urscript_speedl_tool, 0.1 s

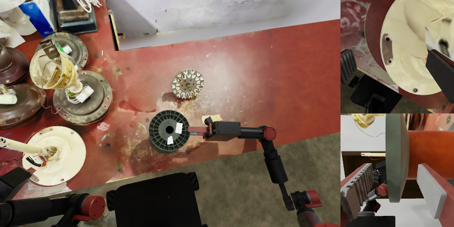R 139 725 157, -100 1 2, 1 100 0, 43. L -406 738 -12, -7 94 34, 61 -23 76, 70. Camera 852, 9 95 29, 100 -9 0

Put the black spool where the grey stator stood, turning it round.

speedl(in_tool([0.030, -0.014, -0.006, 0.01, -0.14, -0.03]), a=5) # right
rq_move(98) # right
speedl(in_tool([0.000, 0.000, 0.000, 0.00, 0.00, 0.00]), a=5) # left
rq_move(0) # left
